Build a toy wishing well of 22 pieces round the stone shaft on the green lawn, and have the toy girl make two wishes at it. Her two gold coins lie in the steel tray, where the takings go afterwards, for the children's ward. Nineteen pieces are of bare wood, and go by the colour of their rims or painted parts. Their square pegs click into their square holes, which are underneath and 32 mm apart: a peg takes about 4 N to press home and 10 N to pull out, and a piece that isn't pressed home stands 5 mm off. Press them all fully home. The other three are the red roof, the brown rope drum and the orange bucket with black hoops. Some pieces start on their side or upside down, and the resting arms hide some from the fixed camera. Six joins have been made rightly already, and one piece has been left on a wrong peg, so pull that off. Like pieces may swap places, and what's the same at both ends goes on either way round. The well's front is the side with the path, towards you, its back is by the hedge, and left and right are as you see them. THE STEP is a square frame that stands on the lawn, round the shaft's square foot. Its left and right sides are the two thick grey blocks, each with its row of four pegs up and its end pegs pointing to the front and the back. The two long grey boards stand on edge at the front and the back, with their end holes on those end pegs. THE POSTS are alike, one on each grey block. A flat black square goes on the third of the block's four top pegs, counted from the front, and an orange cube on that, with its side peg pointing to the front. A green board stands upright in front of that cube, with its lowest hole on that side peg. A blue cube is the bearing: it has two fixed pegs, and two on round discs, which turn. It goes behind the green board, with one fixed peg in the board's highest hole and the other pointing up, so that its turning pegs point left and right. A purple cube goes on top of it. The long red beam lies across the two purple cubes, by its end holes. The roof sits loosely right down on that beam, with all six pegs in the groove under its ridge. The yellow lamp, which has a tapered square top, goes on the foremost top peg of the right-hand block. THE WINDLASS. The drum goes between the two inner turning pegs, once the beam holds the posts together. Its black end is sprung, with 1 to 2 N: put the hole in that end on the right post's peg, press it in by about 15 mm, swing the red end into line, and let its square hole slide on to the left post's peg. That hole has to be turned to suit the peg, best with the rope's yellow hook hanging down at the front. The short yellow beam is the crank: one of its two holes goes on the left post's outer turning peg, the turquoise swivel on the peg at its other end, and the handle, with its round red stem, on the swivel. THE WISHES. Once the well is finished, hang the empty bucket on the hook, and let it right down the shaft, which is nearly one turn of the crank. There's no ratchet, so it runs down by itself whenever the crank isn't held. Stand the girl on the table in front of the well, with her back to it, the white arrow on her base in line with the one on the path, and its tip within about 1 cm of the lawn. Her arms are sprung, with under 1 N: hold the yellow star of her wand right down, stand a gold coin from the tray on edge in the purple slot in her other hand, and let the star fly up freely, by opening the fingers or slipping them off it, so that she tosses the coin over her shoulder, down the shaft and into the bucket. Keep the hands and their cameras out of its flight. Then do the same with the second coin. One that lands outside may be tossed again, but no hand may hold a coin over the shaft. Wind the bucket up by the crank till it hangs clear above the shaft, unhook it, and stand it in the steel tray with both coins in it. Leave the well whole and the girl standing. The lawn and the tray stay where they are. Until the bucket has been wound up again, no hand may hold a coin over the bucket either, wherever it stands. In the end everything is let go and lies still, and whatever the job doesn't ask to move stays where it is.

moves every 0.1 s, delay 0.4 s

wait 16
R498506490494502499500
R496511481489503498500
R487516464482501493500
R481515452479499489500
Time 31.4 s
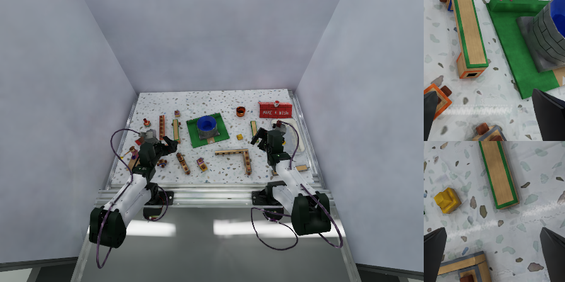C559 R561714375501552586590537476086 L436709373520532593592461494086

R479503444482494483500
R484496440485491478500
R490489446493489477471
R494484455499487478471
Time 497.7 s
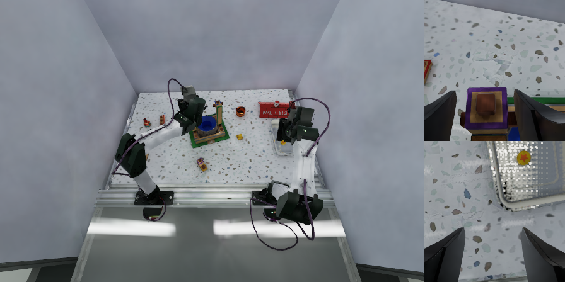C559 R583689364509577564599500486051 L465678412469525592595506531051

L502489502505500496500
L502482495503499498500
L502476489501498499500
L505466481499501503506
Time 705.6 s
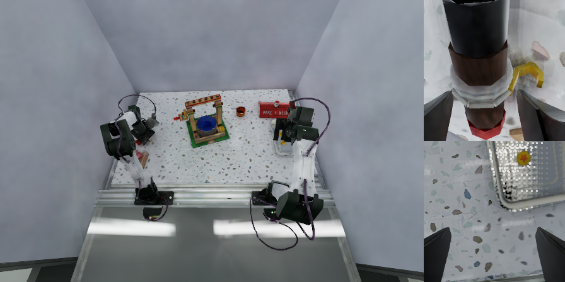C559 R583688364510576564599500486078 L384735393491599513573515433057

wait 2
L500499500500501500460
L500499500500501500460
L500499500500501500460
L500499500500501500470
L500499500500501500469
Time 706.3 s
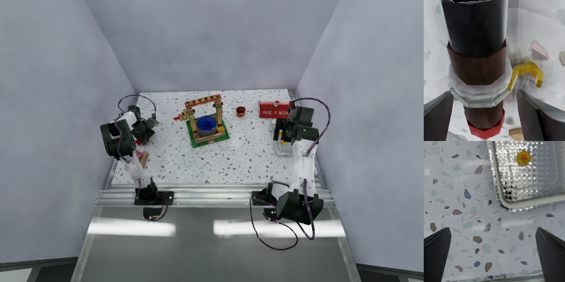C559 R583688364510577564599500486078 L384735393491599513573515433052

L500499500500501500469
hold
hold
hold
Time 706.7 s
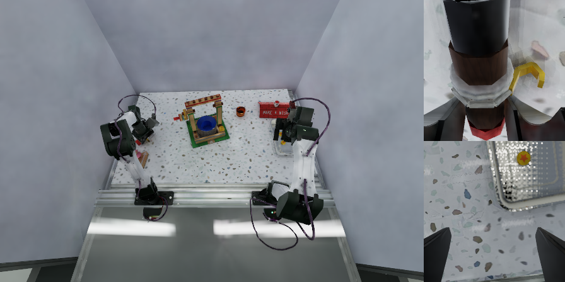C559 R583688364510577564599500486078 L384734393491599513573516433031

hold
L502485497498501500490
L504471494497500499490
L511450492497501500490
L516431494500502501490
L529416496505505503490
L541411493507507503490
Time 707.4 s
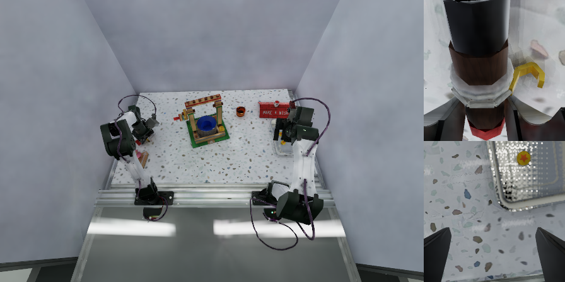C559 R583688364510577564599500486078 L385734392492599512572514432031

L550413484508508503490
L551417477508508503490
L553425471509508502490
L555431470510510502490
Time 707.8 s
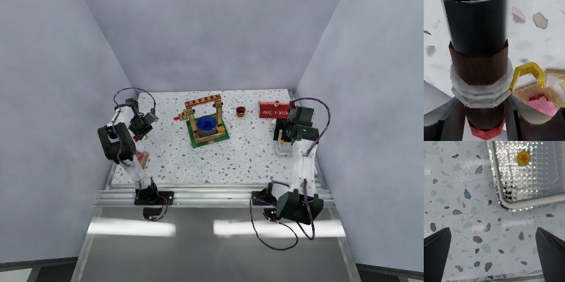C559 R583688364510577564599500486078 L390717391492599514569516429031

L566450474509514500490
L576467480508518499490
L585493490505520499490
L588511499502521498490
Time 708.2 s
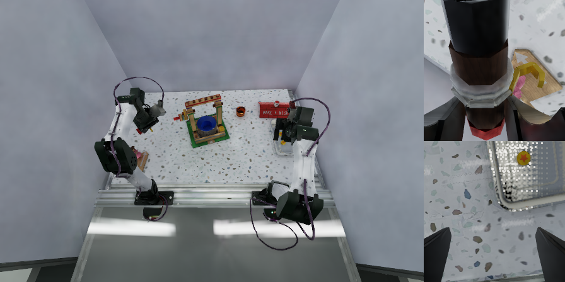C559 R583688364510577564599500486078 L408692385494596526557525422031

L586529500500519499490
L584542502498517500490
L582553498497516501490
L581556495497516502490
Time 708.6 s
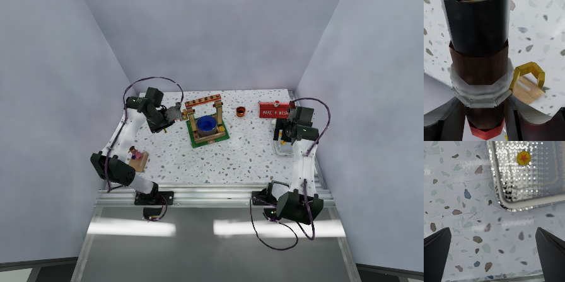C559 R583688364510577564599500486078 L433682377504594534535530411031

L577558486498515501490
L574559480498515501490
L564560476499513501490
L557559475499512501490
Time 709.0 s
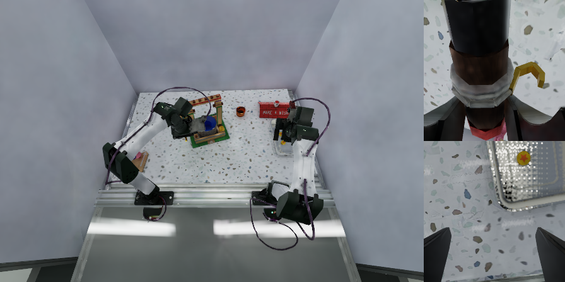C559 R583688364510577564599500486078 L459694372511596526510525404031

L542555480500508501490
L531552485501505501490
L515544491500501502490
L503537495500499503490
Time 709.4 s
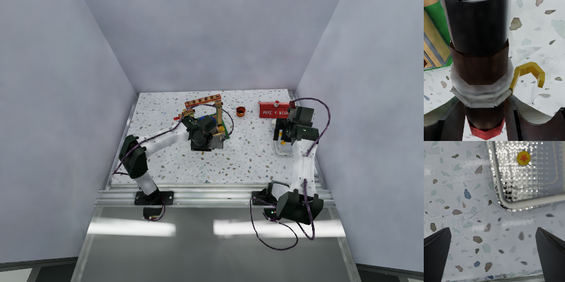C559 R583688364510577564599500486078 L479712362512598518488519403031

L501524499500497502490
L501515502501497501490
L504509503502497501490
L503508503502497501490
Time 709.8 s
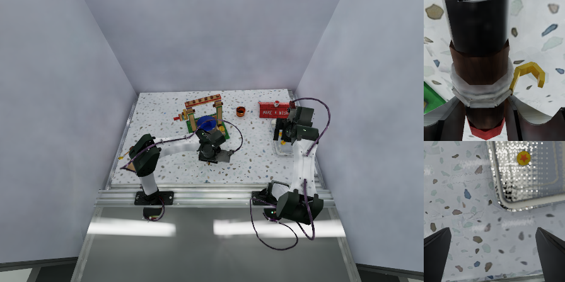C559 R583688364510577564599500486078 L485726355510599514478516404031

L502508502501497501490
L502509502501497502490
L501509501501497502490
L501508501501497502490
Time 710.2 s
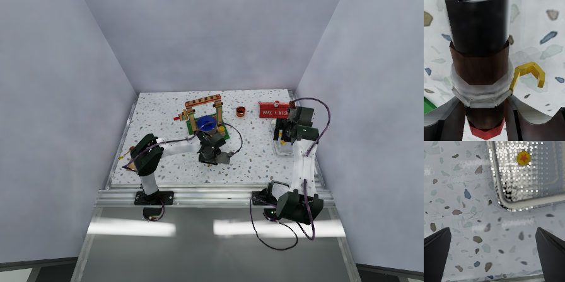C559 R583688364510577564599500486078 L485729354510599514478515404031

L501508501501497502490
L501508501501497502490
L501508501501497502490
L501508501501497502490
L501508501501497502490
L501508501
L501505501
L501501501
hold
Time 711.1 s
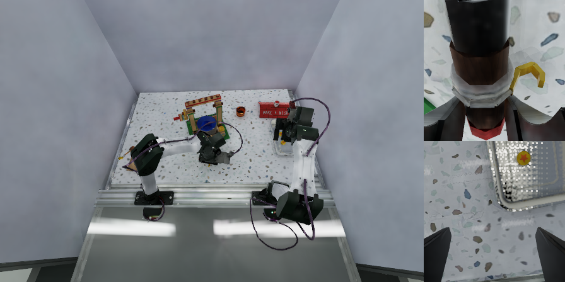C559 R583688364510577564599500486078 L485730354509599514479515403031

hold
hold
L502502502501501499490
L502504503
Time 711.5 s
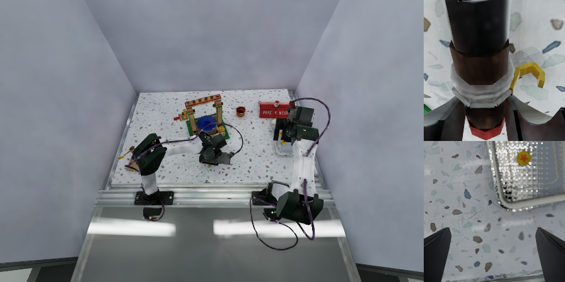C559 R583688364510577564599500486078 L486731354508599514481515403031

L502506503
L501507502
L500508502
L499509501
L499509501
L499508501
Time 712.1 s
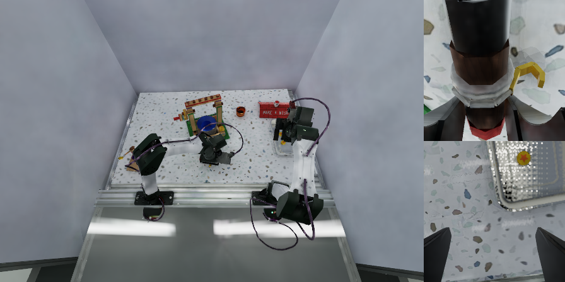C559 R583688364510577564599500486078 L486732355509598515481517403031

L498507500499501501490
L496507499499501502490
L496506499
L496506499
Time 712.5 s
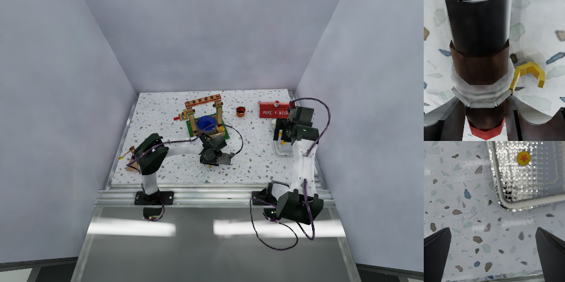C559 R583688364510577564599500486078 L486734355509598515481516403031

L496506499
L496506499
L496506499
L497506499
L497506499
L497506499
L498504499
L499503499499500501490
L499502500
L500500500500500500490
L500500500500500500521
L500501500500500500521
L500501500500500500520
L499501498
L499501497
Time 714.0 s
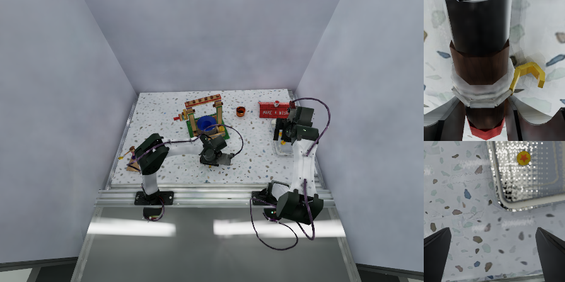C559 R583688364510577564599500486078 L486735355509598515481517403031

L499501497
L499501497
L499501497
L499501497
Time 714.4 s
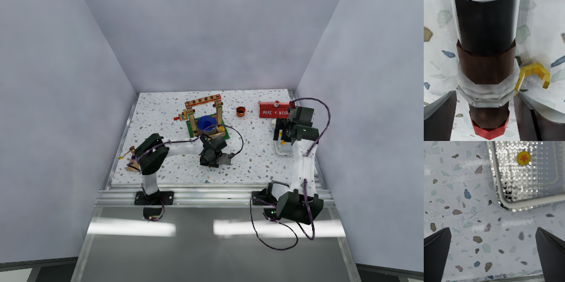C559 R583688364510577564599500486078 L486734356509598517481519404051

L496488496498499501500
L493474495497498501500
L490460495497495500500
L490446497498492497500
R490502505497493500500 L480439513501480490500
R481505509493487501500 L466438524503469484500
R462504517489475501500 L447443534503459482500
R449499523488467501500 L438447535504455481500
R433495526488460500500 L433455526504455481500
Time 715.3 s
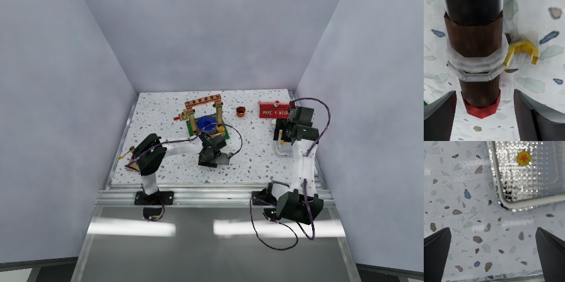C559 R583689364509577564599500486078 L483729354505599515483515403051

R423496524488456500500 L432462517503456481500
R416502517487455500478 L432465510505456481500
R414507510486455500478 L434465507506456480500
R414512501486457499484 L436466501508456481500
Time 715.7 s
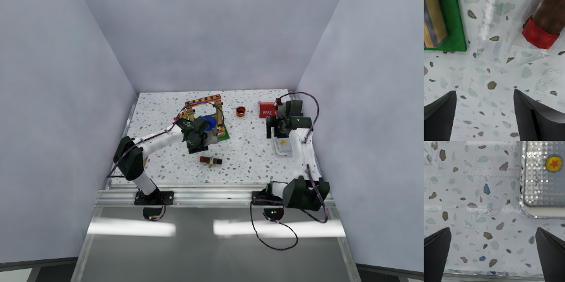C559 R571691370494584554600501509078 L468713367513596526525522406051

R414515495486458499500 L437467497509457480500
R415518485486460499500 L438470490511458481500
R417520479487462499500 L440472485512458482500
R421524470487463498500 L448474482512462484500
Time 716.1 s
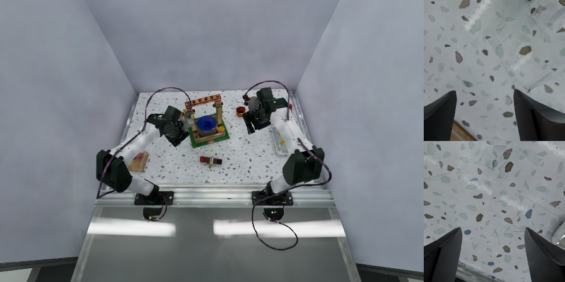C559 R545693378474590534585505553056 L445703374513591539568521430051

R424526465488465498500 L455475482513466486500
R432528463489468499500 L464482483511472488500
R439528463490472499500 L470487483509476490500
R453526468492478500500 L480490487507483492500
